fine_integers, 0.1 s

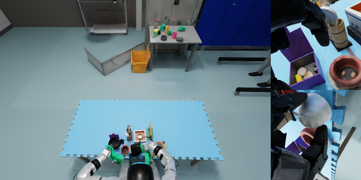R 248 35 41, 23 8 -97, -47 88 -4, 46, tips -4 55 136, -6 110 134, -43 38 56. L 261 168 107, 5 4 -100, -72 70 -1, 82, tips 4 -37 135, 1 -130 137, -38 -38 67. Camera -45 6 1182, 64 2 -77, -1 -100 -3
24824,3470,4127,-7048,28041,350,4577,-387,5542,13556,-591,11017,13410,-4281,3841,5624,26091,16773,10741,-12002,28340,172,8214,448,-3739,13548,108,-13025,13734,-3751,-3762,6651

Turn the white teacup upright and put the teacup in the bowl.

24753,3843,4973,-6975,28063,758,0,-390,5522,13558,-595,11033,13411,-4281,3842,5621,26082,16787,10746,-12030,28332,170,8828,450,-3751,13550,122,-12970,13738,-3751,-3762,6649
